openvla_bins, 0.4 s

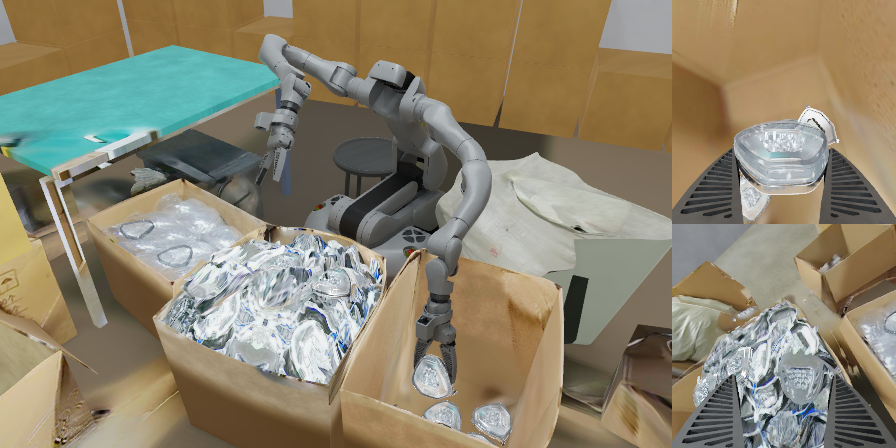R -222 -142 1633, -26 95 -19, -55 2 83, 119. L 297 451 1535, -1 97 25, -75 -18 64, 114. Camera 1552, 0 -83 -56

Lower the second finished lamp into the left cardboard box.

128 128 128 128 128 128 254 129 140 128 121 132 128 164
